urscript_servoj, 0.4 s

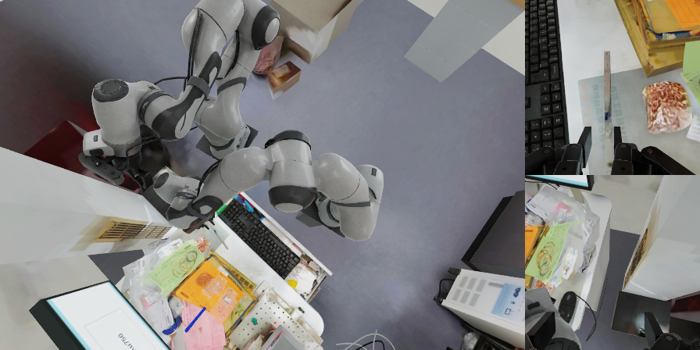R joints -4 -65 -6 -162 -3 127 -10, 349 -358 396, 48 -2 -88, 3 -100 4, 88. L joints -76 39 17 -101 13 118 -137, 350 -144 50, 17 47 -87, 93 -37 -2, 26. Camera 270 86 1169, -21 -13 -97, -53 85 0
servoj([-0.0694, -1.1286, -0.1026, -2.8354, -0.0560, 2.2098, -0.1685]) # right
rq_move(2) # right
servoj([-1.3196, 0.6820, 0.2925, -1.7641, 0.2286, 2.0597, -2.3990]) # left
rq_move(180) # left

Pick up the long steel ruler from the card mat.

servoj([-1.3389, 0.7356, 0.2959, -1.6472, 0.2192, 1.9631, -2.4522]) # left
